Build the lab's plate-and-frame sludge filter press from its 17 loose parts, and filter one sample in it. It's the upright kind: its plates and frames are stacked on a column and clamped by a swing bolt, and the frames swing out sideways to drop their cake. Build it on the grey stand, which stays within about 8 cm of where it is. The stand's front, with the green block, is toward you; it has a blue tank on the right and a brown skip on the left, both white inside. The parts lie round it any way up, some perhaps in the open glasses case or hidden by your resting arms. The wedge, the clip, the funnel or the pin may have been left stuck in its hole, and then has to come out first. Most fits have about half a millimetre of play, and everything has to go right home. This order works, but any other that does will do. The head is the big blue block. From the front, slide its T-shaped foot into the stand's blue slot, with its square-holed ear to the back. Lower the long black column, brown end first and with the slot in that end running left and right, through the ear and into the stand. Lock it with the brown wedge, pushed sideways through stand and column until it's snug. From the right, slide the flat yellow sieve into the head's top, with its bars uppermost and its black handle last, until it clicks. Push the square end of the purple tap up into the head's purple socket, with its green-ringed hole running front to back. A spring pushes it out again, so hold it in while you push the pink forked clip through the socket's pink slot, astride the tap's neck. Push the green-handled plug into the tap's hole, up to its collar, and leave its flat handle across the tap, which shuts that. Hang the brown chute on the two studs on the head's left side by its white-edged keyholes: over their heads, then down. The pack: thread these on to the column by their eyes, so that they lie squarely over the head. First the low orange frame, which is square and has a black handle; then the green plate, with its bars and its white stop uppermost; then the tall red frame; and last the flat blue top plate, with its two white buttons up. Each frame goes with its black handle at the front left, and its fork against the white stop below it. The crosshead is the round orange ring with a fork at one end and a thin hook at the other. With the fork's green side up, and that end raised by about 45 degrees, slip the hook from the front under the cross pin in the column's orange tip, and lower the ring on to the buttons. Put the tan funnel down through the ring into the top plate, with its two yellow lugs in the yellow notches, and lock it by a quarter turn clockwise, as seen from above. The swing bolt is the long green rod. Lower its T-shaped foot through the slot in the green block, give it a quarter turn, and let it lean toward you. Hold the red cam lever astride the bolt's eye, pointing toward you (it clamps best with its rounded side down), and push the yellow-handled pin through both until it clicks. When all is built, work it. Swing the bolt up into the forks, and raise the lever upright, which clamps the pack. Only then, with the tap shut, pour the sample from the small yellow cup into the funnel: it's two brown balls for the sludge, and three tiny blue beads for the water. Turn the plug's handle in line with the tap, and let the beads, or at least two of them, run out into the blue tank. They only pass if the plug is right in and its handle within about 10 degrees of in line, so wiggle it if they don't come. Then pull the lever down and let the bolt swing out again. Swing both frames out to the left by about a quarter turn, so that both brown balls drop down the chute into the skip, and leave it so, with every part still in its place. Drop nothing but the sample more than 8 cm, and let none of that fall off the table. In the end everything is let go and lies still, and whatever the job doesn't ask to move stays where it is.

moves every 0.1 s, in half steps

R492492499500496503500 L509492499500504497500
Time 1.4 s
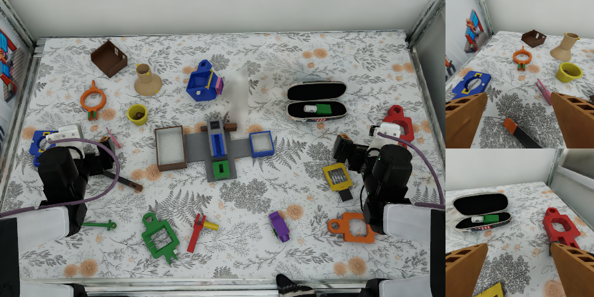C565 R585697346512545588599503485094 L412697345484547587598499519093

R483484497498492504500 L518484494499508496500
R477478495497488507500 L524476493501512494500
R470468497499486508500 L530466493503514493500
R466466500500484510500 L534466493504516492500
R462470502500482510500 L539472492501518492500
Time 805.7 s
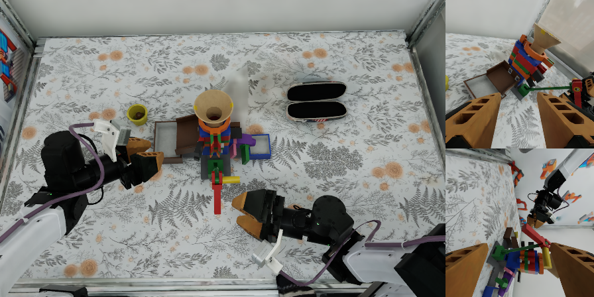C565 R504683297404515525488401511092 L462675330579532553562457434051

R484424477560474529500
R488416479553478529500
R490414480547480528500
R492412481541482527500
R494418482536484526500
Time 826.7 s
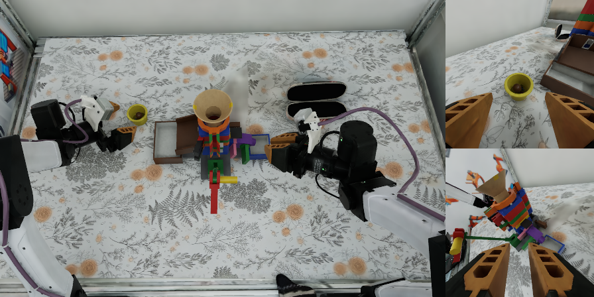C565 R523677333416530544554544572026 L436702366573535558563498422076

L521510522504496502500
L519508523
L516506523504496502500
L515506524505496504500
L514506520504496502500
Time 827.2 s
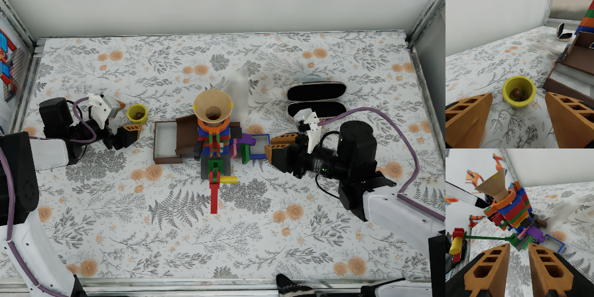C565 R523678333416530544554544572026 L439704368573535558563498422076

L516506518
L516506518
L516506518
R498496501 L512504516
L509502513
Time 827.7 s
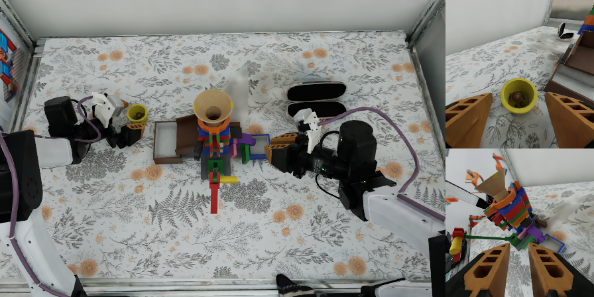C565 R523678333416531544554544572026 L441705370573535558563498422076

L507500513505498504500
L507500513505498504500
L507502510
L509504509
L506504505
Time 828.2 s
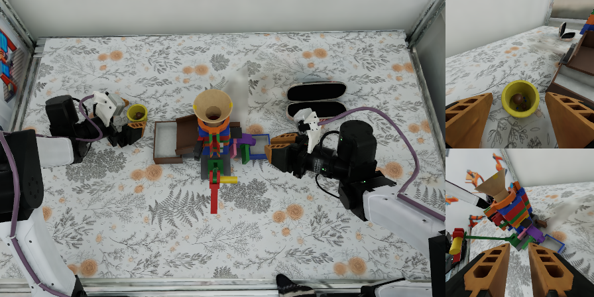C565 R523678333416531544554544572026 L441705371573535559563499423076

L503502505
hold
hold
hold
hold
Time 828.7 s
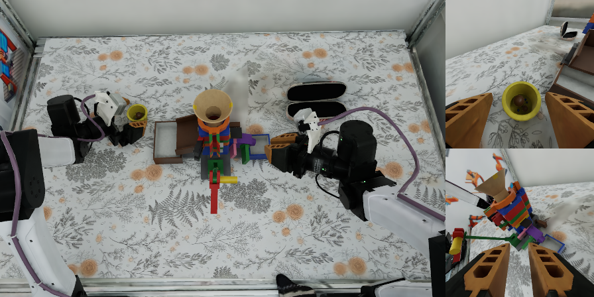C565 R523678333416531544554544572026 L442705372572535560564501423076

hold
L503502498
L507502500500502500500
L507502500
L504502499
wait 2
L500498500501502502466
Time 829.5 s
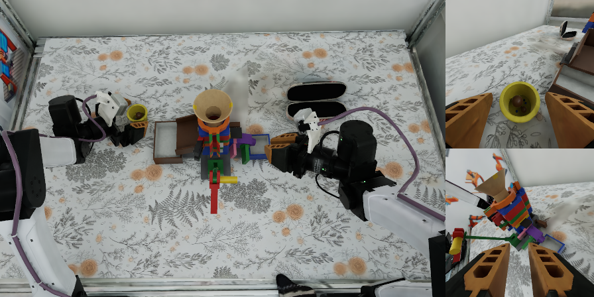C565 R523678333416531544554544572026 L442705371572535560564501423068

L500498500501502502466
L500500500500502500483
L500502497500502500489
L500502497500502500489
L500502497500502500489
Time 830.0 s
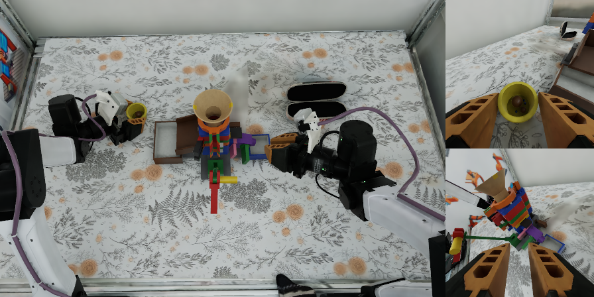C565 R523678333416531544554544572026 L442705372572535560563501423054

L500492497
L500482497
L500462497
L500442497
L500422497
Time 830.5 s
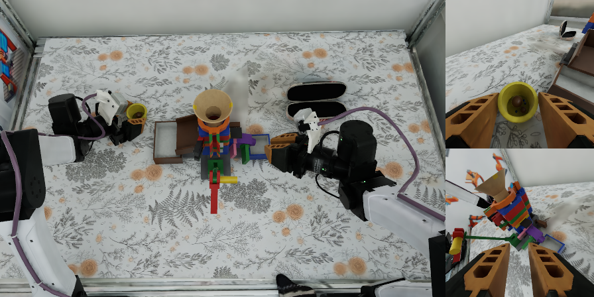C565 R523678333416531544554544572026 L442705371572537559563500422054

L500404500
L500414503507500500490
L500438500
L501462494
L501472494
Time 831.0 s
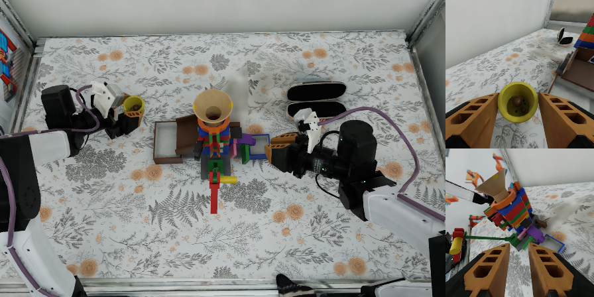C565 R523678333416531544554544572026 L442697372572536559563500422054

L499470496
L500468497
L500470497
L500476497
L500490497
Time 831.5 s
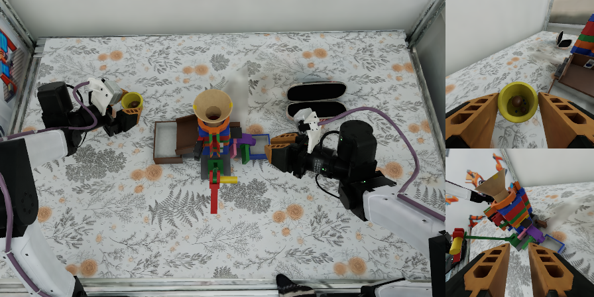C565 R523678333416531544554544572026 L442692372572535560563502422054

L500504497
L500508497
L500508497
L500508497
L500508497
L500508497
L500508497
L500508497
L500508497
L500506497
L500504500
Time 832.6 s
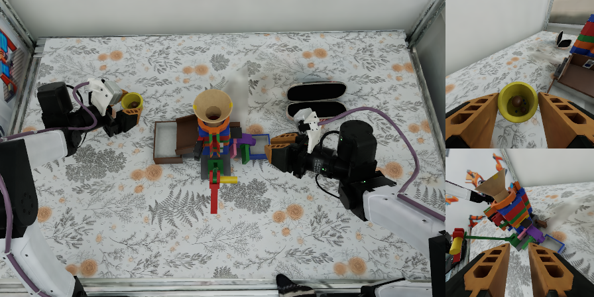C565 R523678333416531544554544572026 L442692372572535559563502422054

hold
hold
R495494493513498498540 L511490475
R490486485525494494540 L521480450
R490484483530494493540 L525470443
R487492475536492492528 L529442447510500503490
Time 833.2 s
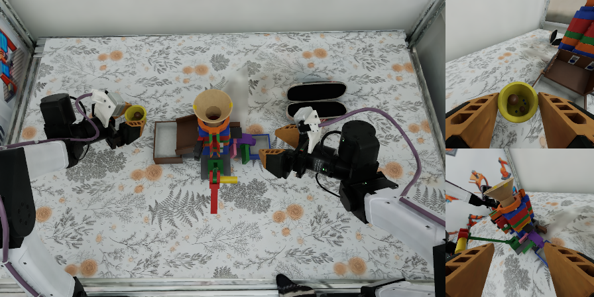C565 R522674333415527545553537576074 L445695364573537557562496422054

R486504470536492489519 L528434450512498503490
R490510473532494490505 L523444454511498505490
R489504474536494489500 L524450451510496503490
R489500474539494489500 L524452448508496504490
R490502475537494490500 L521460450507496503490
